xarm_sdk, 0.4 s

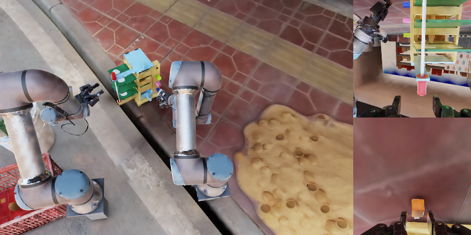R 629 -147 175, 60 22 -77, -41 91 -5, 34. L 569 232 427, 43 -87 25, 90 45 0, 52. Camera -335 -2 1546, 51 -13 -85, -14 -99 6
right.set_servo_cartesian([629.5, -147.0, 175.5, -175.9, 39.3, -153.2])
right.set_gripper_position(329)
left.set_servo_cartesian([569.0, 231.8, 427.1, 0.6, 75.7, -62.9])
left.set_gripper_position(507)

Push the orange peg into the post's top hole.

right.set_servo_cartesian([629.4, -146.9, 161.1, -175.4, 39.2, -153.0])
right.set_gripper_position(326)
left.set_servo_cartesian([569.1, 231.8, 427.1, 0.7, 75.7, -62.9])
left.set_gripper_position(506)
